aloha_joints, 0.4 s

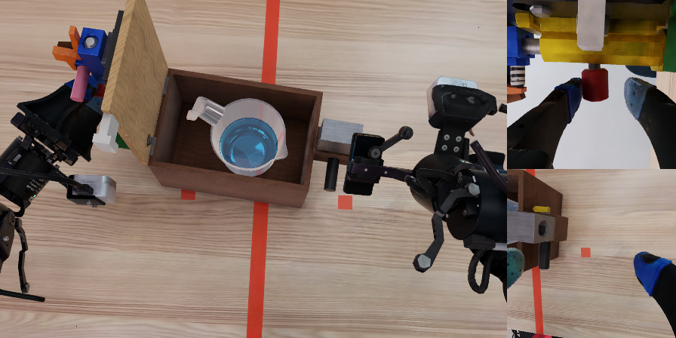R joints 27 52 -45 106 70 -40 -51, 312 -151 165, 44 17 -88, -2 -98 -20, 94. L joints -12 -33 20 50 45 33 -45, 374 195 174, 83 -56 3, 1 -3 -100, 36. Camera 128 1 819, 24 1 -97, 6 -100 0
[-0.216, -0.584, 0.348, 0.879, 0.782, 0.568, -0.787, 0.38, 0.464, 0.907, -0.778, 1.858, 1.222, -0.693, -0.897, 0.99]

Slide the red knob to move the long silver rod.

[-0.228, -0.535, 0.315, 0.779, 0.831, 0.580, -0.833, 0.37, 0.464, 0.907, -0.778, 1.858, 1.222, -0.693, -0.897, 1.00]
